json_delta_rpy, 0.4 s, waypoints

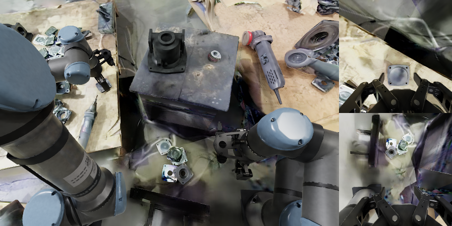R 179 -200 260, -1 0 -100, 100 0 -1, 88. L 534 363 133, 0 0 -100, -77 -64 0, 88. Camera 72 -1 871, 40 4 -92, 4 -100 -2

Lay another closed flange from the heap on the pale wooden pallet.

{"right": {"position": {"x": 0.1, "y": 0.0, "z": -0.1}, "rotation": {"roll": 0.0, "pitch": -0.1, "yaw": 0.1}}, "left": {"position": {"x": -1.9, "y": -1.5, "z": 34.2}, "rotation": {"roll": 0.0, "pitch": 0.0, "yaw": -0.3}}}
